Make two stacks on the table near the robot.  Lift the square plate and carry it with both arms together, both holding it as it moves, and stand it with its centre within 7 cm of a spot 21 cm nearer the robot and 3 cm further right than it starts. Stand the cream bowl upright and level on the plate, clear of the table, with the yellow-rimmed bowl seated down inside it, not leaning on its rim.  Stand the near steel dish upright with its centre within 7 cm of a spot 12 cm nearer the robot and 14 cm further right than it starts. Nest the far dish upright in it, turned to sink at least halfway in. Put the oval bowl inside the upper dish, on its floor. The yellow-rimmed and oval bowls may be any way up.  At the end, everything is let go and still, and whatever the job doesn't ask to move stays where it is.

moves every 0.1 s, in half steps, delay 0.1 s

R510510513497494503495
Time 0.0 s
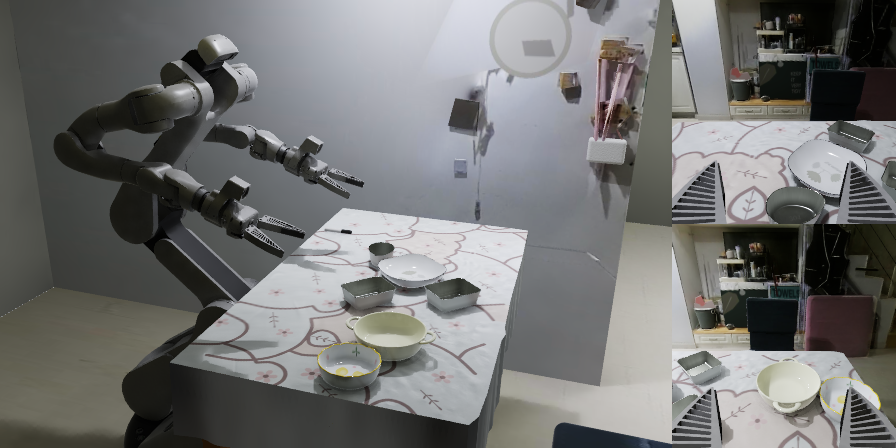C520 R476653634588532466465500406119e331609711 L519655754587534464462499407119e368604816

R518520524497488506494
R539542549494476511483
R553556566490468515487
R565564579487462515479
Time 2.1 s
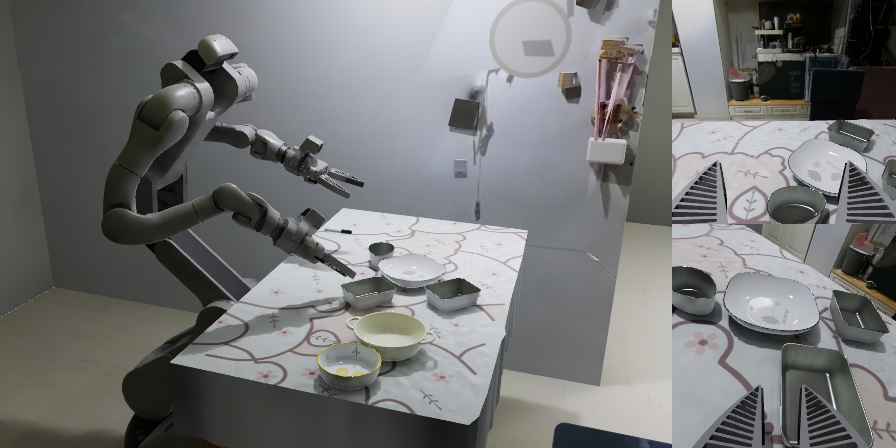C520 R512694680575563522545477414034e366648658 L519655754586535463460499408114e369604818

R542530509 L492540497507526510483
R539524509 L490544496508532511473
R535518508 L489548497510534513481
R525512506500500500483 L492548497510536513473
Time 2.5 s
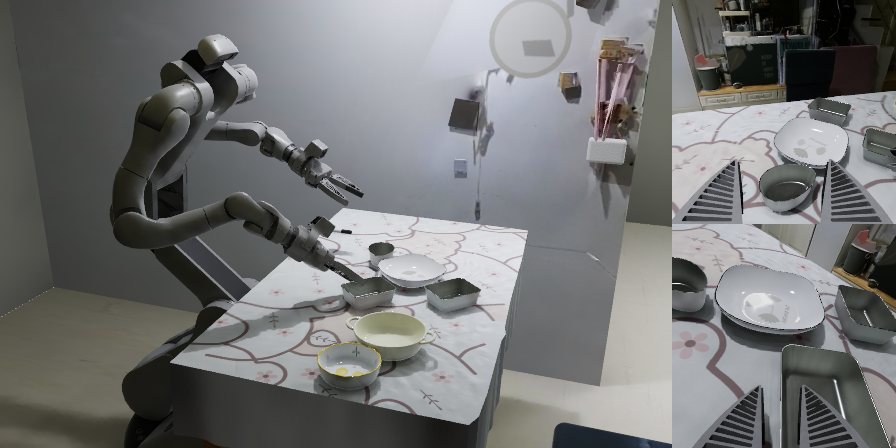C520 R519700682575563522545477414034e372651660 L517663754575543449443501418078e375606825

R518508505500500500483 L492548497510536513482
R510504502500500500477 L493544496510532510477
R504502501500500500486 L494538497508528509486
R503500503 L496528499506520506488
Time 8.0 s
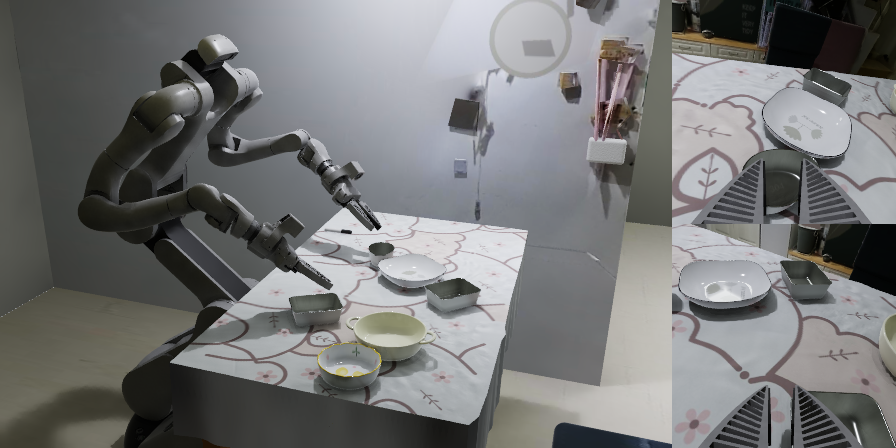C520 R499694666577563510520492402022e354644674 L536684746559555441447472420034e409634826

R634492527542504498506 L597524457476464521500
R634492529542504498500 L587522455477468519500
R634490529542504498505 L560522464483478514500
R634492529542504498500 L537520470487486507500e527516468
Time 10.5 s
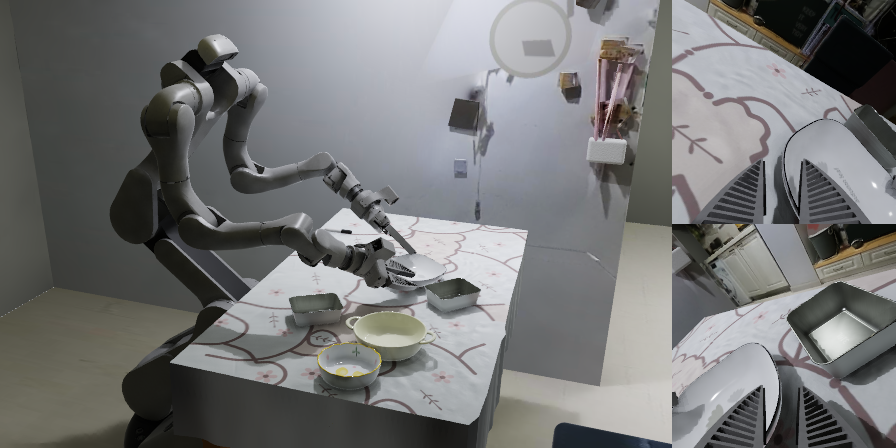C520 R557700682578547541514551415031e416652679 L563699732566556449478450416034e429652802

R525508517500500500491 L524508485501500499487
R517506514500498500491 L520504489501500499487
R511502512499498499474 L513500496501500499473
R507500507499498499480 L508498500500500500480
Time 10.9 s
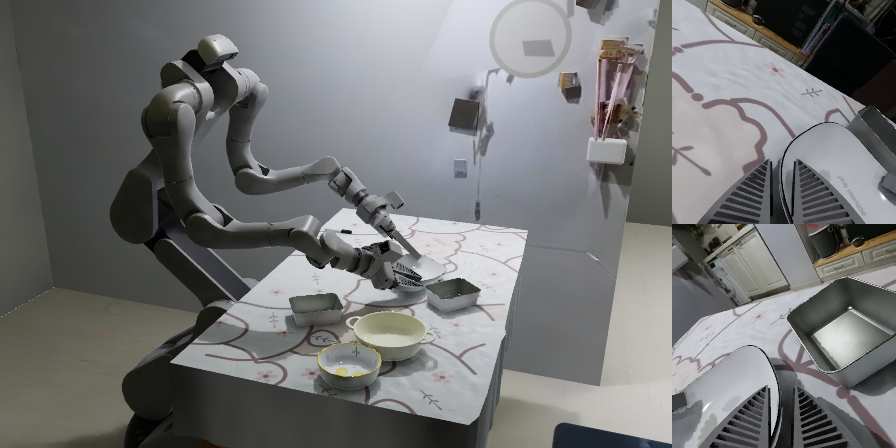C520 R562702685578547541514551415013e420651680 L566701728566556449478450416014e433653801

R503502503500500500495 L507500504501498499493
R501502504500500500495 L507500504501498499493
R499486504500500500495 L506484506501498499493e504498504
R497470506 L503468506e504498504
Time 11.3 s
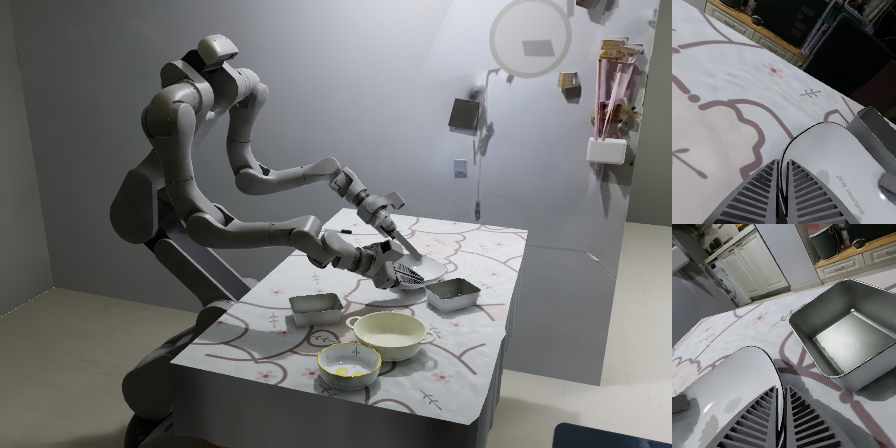C520 R563701685578547541514551415006e420651680 L567701728566556449478450416008e433653800

R483442508 L488440511
R470422512 L476420512
R442426517 L447426517
R419440523 L425440523
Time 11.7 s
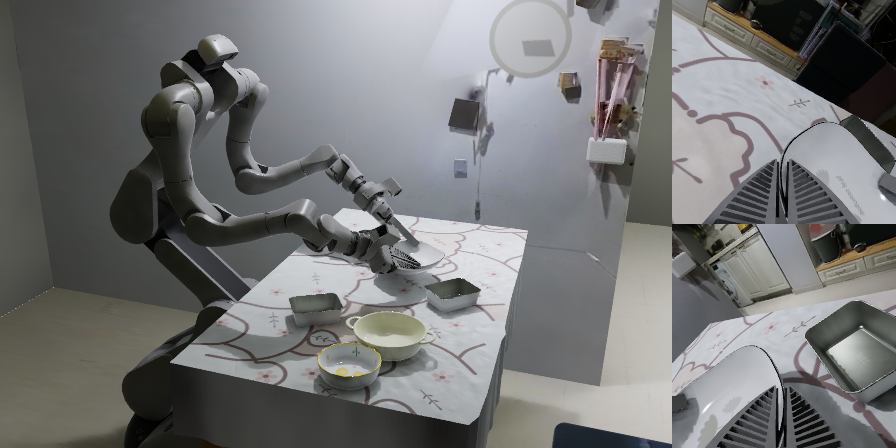C520 R559689686578547541514550415006e417651682 L563688729566555449478450416008e430652800

R399470528 L405470528e413480534
R392490529 L396490531e399464556
R386508532 L392510535
R386516532e384502515 L392518535
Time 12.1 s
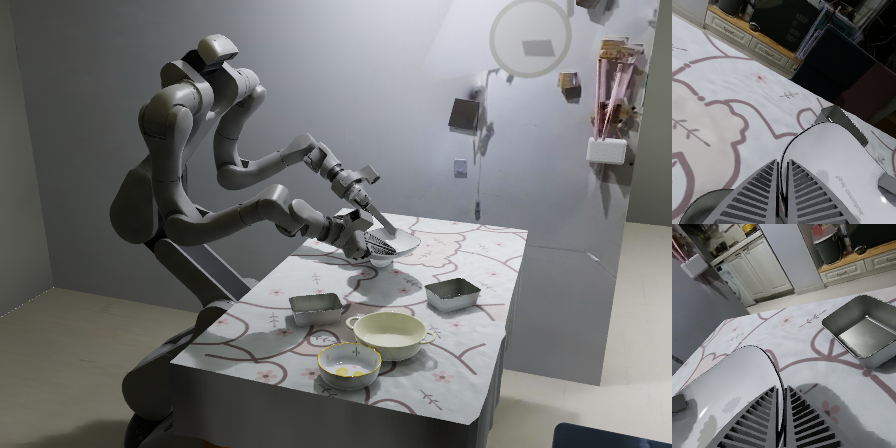C520 R540682690579547540514550415006e402653687 L544681733566555449477450416008e413648805

R386524532e378494512 L393524533
R386528532 L393528533
R392536532 L398536532
R398542529 L402542531
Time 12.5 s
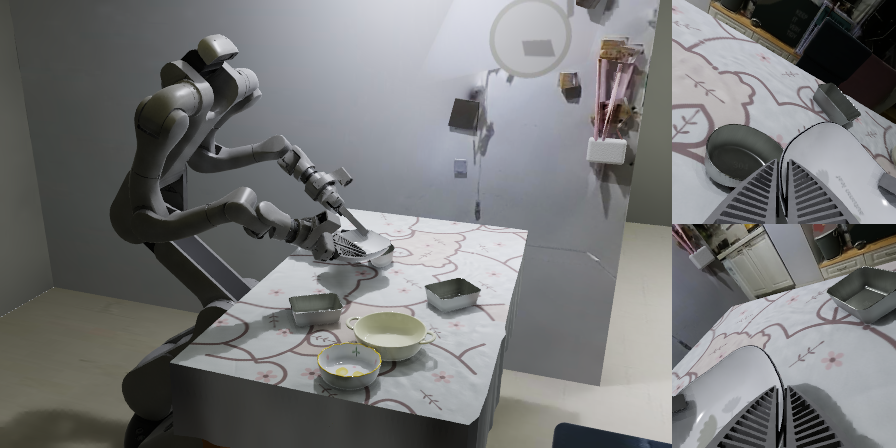C520 R519686695579547540514550415006e380652690 L523685738566555449477450416008e391634814

R427544523 L433544523
R454544516 L460544516
R480524511 L486526511
R491508508 L498508507
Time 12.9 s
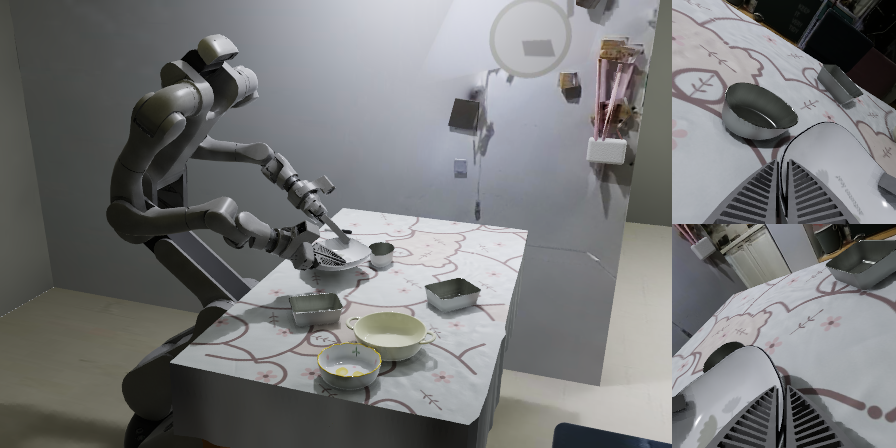C520 R507694698578547541514551415006e365647693 L511693741566556449478450416008e381622817

R498498507 L506500506
R500498506 L506500506
R500498506 L506500506
R500498506 L506500506
R499498504 L504500504
R499498504 L504498504
R499498504 L504498504
R499498504 L504500504
R499498504 L504500504
R499498504 L504498504
R499498504 L504498504
R494510506499500501495 L503512506500502500493
R491520508497502503495 L501526507499504501493
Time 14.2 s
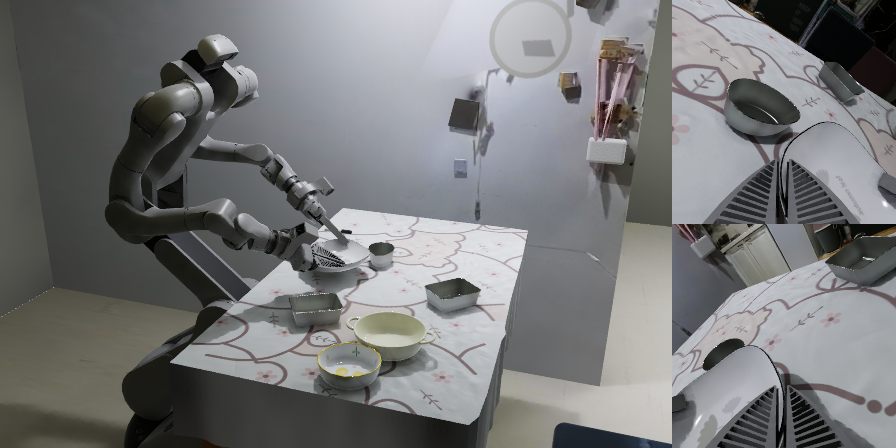C520 R507695698578547541514550415006e364647693 L511694741566556449478450416008e380622818

R493528507 L503530506
R497528503 L503528503
R500522500 L504520501
R500516500 L504514501
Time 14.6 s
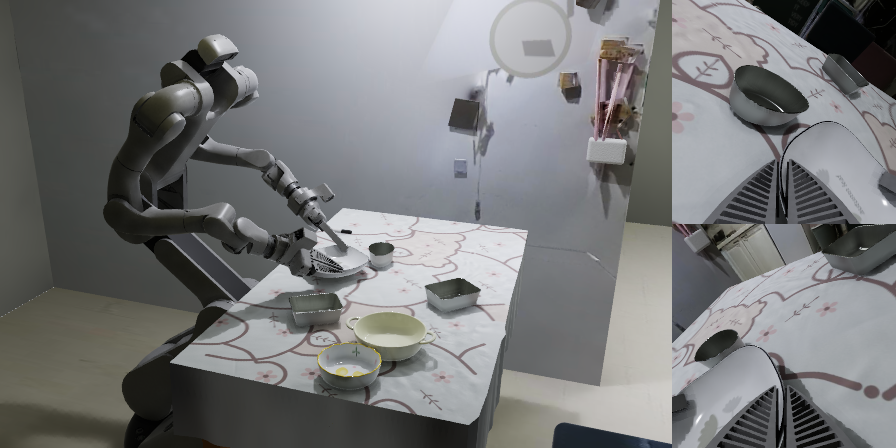C520 R506700699578549539512550414006e363646694 L510700742564556448477449417008e382623818

R500508500500500500520 L504508501499500499518
R500504500500500500520 L504502501499500499518
R501502499500500500516 L504498499500500500515
L501498496
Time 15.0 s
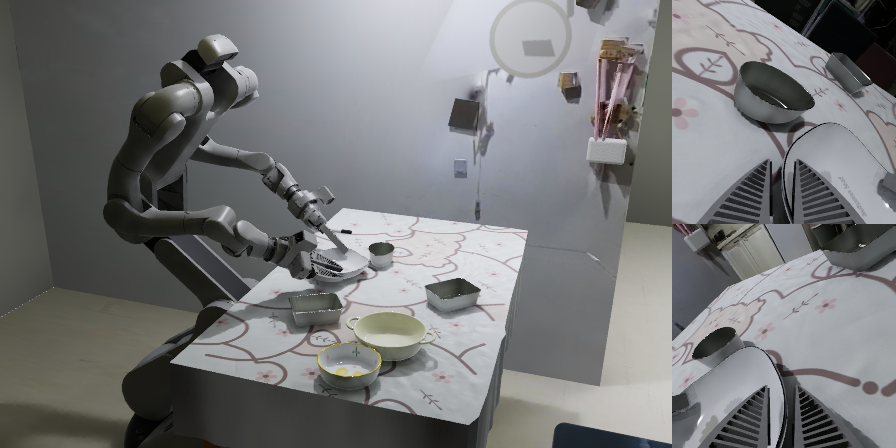C520 R506701699578548540513550414023e363646693 L511702743565556448477449417022e382623818

hold
hold
hold
hold
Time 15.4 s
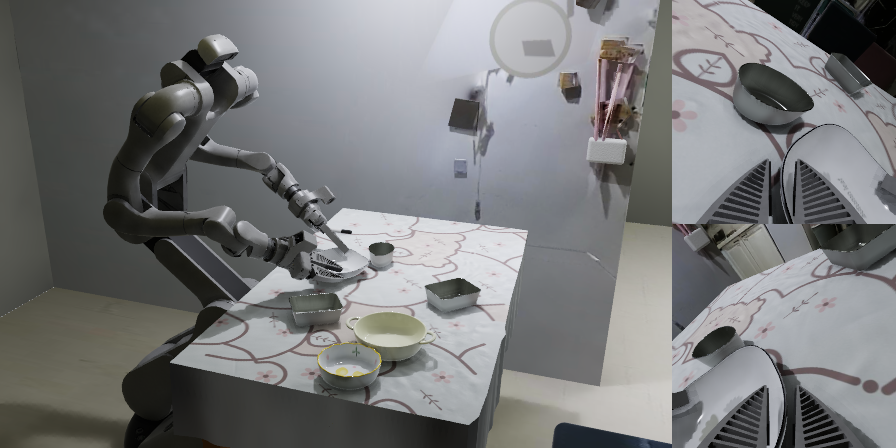C520 R506702699578549540513550414024e363646693 L511702742565556448477449417023e383624818

hold
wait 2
R502482490 L501482510
R503464480 L505464520
R526454467492498497500 L494448534500500500507
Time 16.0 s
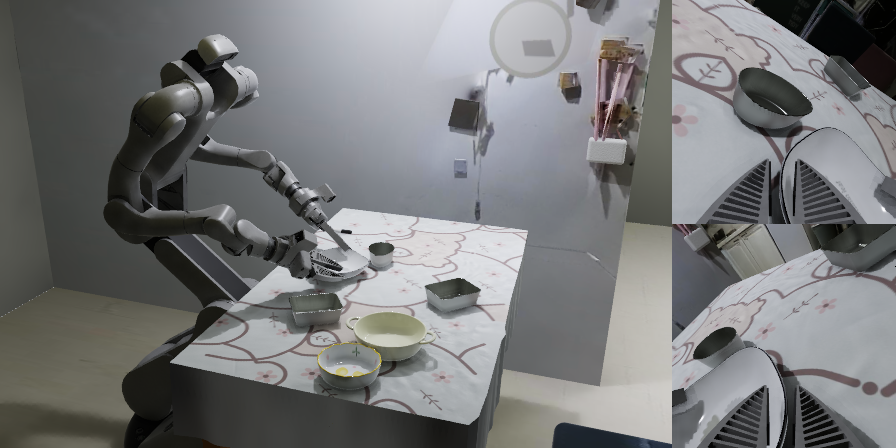C520 R506700698578549540513550414024e364647692 L512699744565555448477449417023e382622819

R547454463485494495500 L482436545500500500507
R587464455472488494500 L474448536501502501508
R618474453459484492500 L471468525501502501506
R638480453454482489506 L480486511
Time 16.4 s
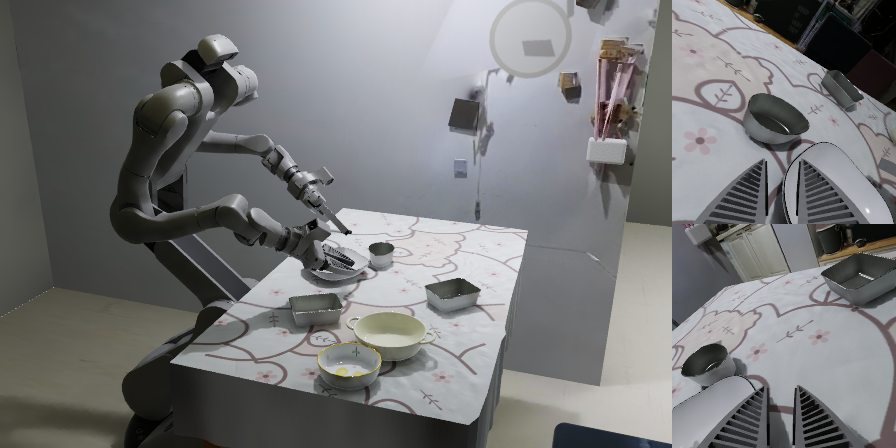C520 R517693691576553537519537409024e375652684 L510688752565556448477450417031e378615821

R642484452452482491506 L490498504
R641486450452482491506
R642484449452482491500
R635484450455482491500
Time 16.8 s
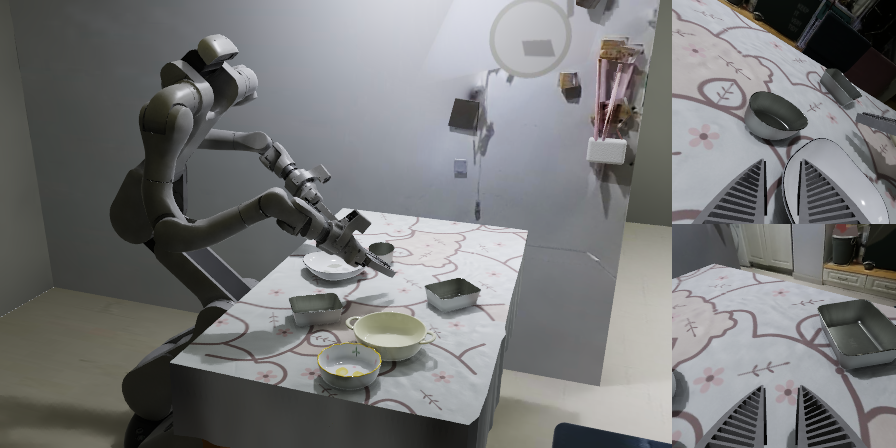C520 R543693684574560529533505406030e400654667 L508687752564556448477450417033e376613822

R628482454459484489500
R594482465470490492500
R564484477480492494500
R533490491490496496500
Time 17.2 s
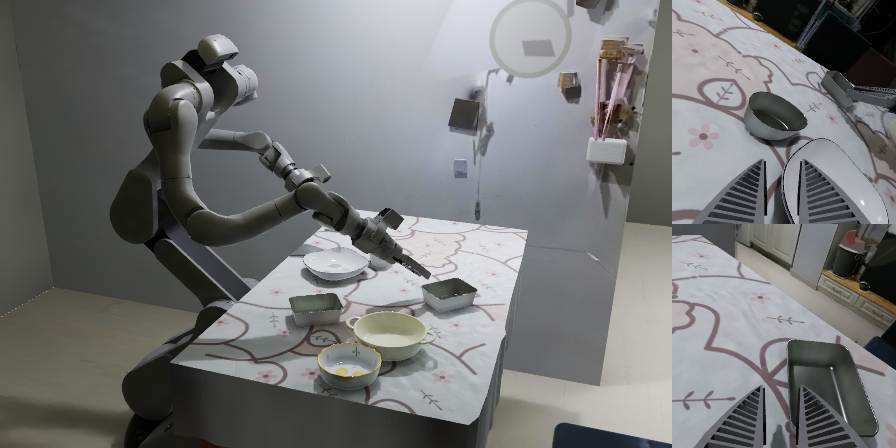C520 R564692677575563521542480411031e419650657 L508687752564556448477449417033e376613822

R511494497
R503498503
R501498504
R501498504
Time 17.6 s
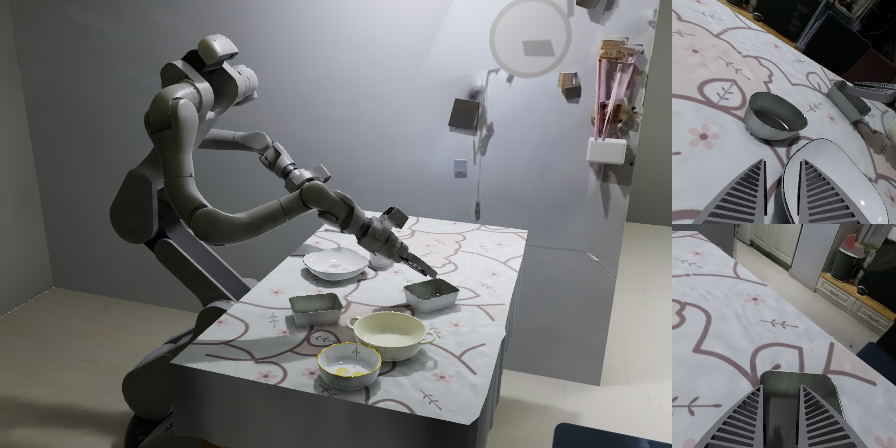C520 R567691676575563520542477412031e421649656 L508687752565556448477449417033e376613822

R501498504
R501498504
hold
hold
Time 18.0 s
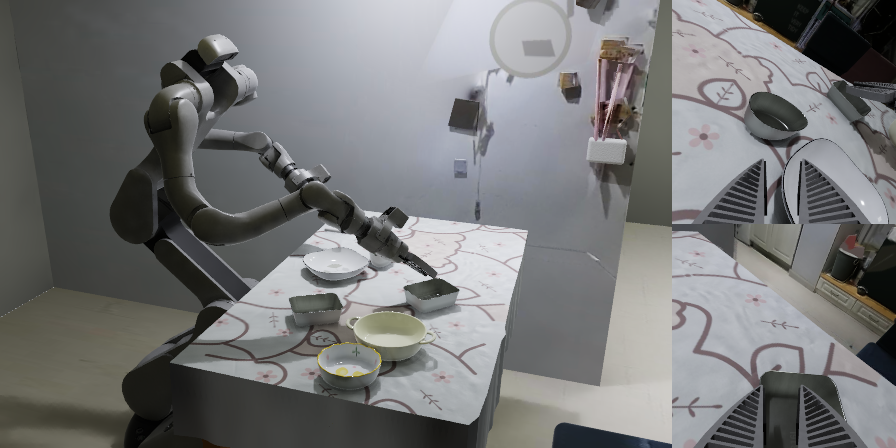C520 R567691676575562520542477412031e421649656 L508687752565556448477449417033e376613822

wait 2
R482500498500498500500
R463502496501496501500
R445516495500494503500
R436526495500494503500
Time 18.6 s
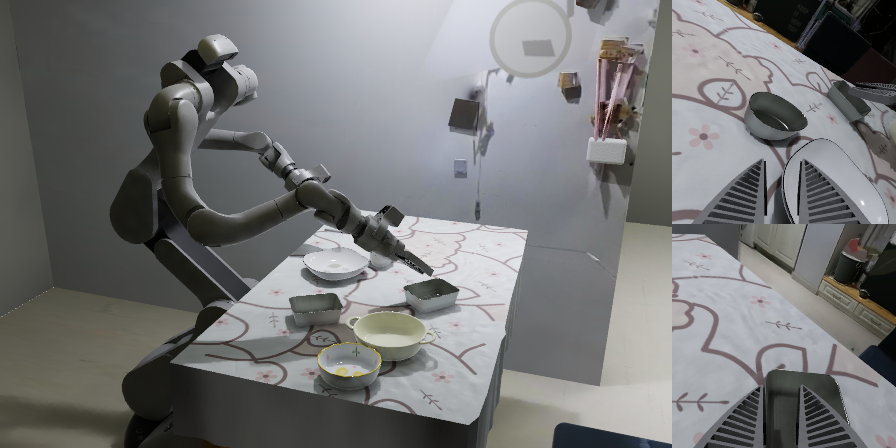C520 R563690676575562522544477413031e418650655 L508687752565556448477449417033e376613822

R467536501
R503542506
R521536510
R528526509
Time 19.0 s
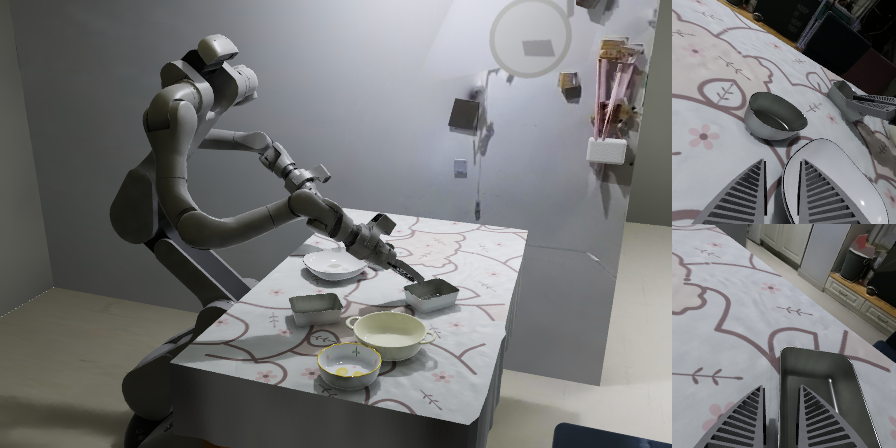C520 R559697677574563523546477414031e414651654 L508687752565556448477449417033e376613822

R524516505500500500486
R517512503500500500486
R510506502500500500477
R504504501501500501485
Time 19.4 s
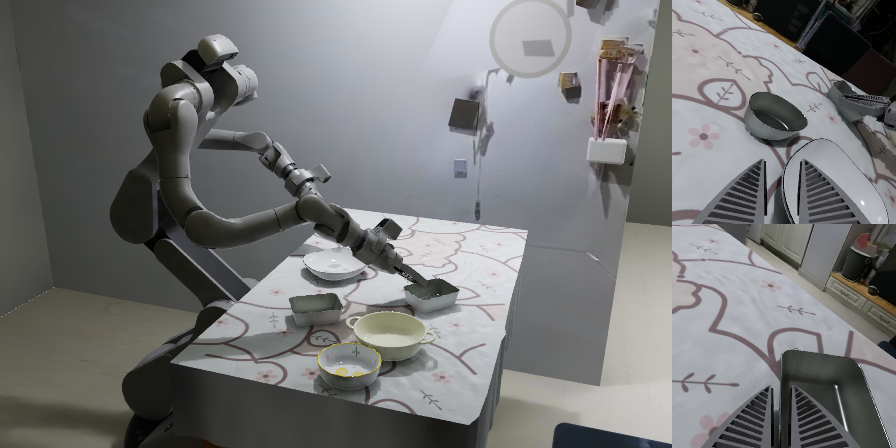C520 R563700678574563524547477414009e417650656 L508687752565556448477449417033e376613822

hold
R501502501
R499490501
R496478501
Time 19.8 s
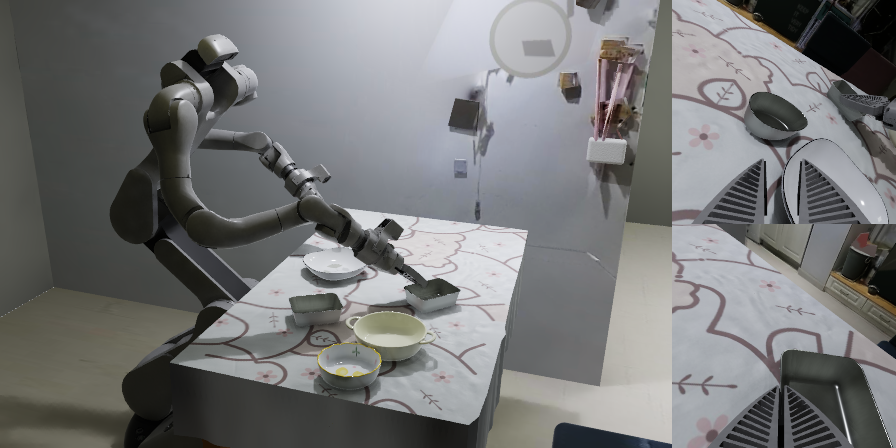C520 R564700678574563524546478414001e417650656 L508687752565556448477449417033e376613822

R485458495
R473446487500504500500
R452444479500506500500
R433452479501508501500
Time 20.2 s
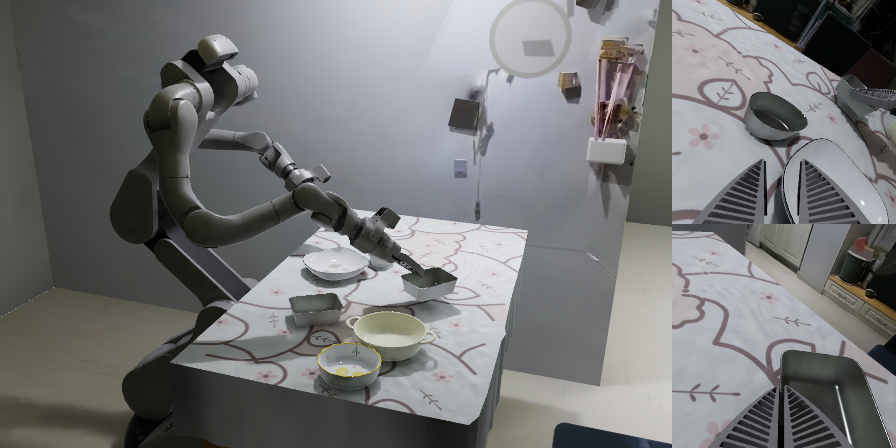C520 R560690678575562523546477414001e416650654 L508687752565556448477449417033e376613822

R438470482500506503500
R451486489500504503500
R475496491
R489504494
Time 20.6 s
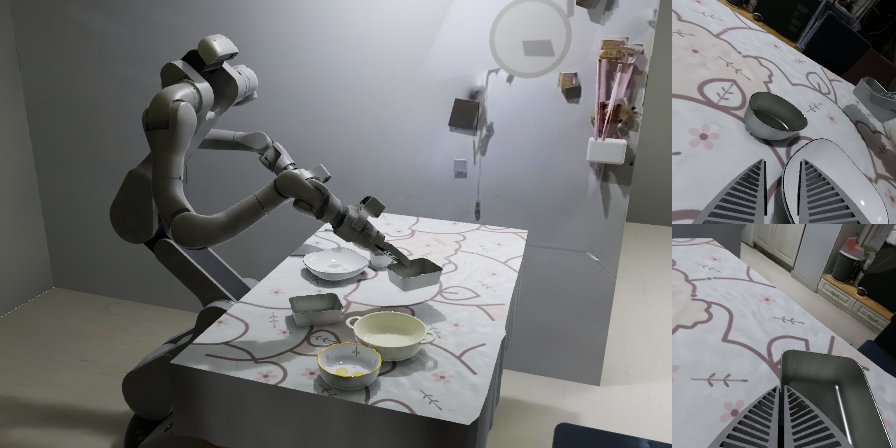C520 R551684676575563521543477413001e409651653 L508687753565556448477449417033e376613822

R494504494
R496504493
R497504494
R497504494
R497504497
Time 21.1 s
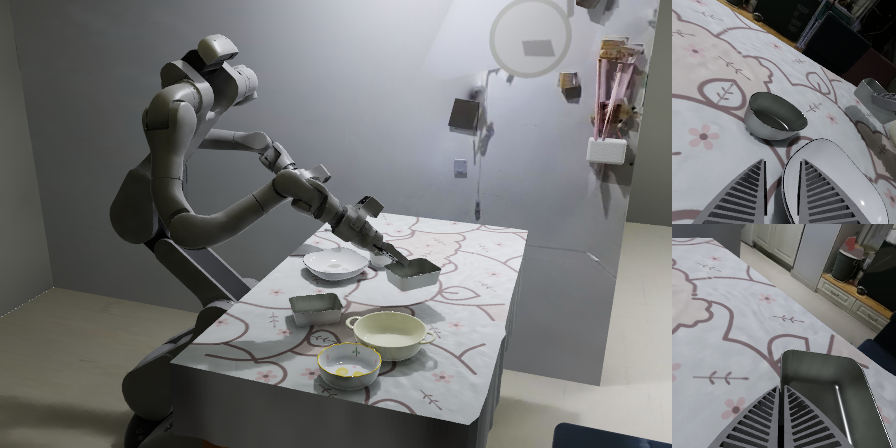C520 R550684675575563520543477412001e409651653 L508687753565556448477449417033e376613822

R497504497
hold
hold
hold
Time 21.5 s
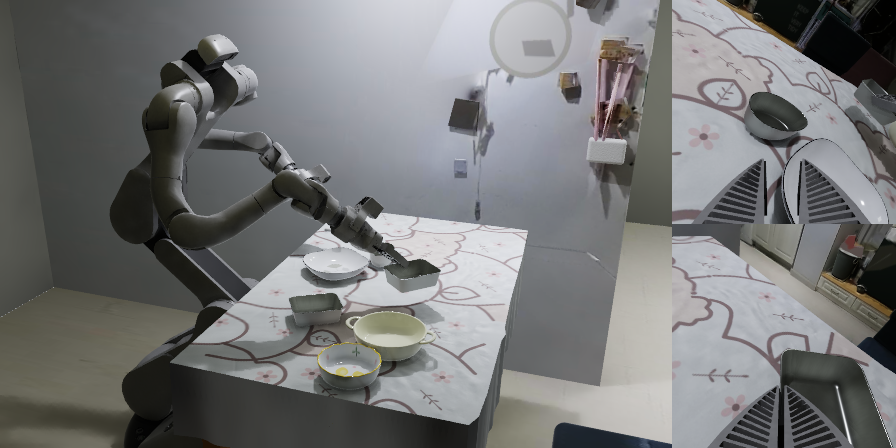C520 R550684675575563520542478412001e408651653 L508687753565556448477449417033e376613822

hold
R482498495500502500500
R462498489500504500500
R424500482500508500500
R394502474500512500500
R375508474500514503500
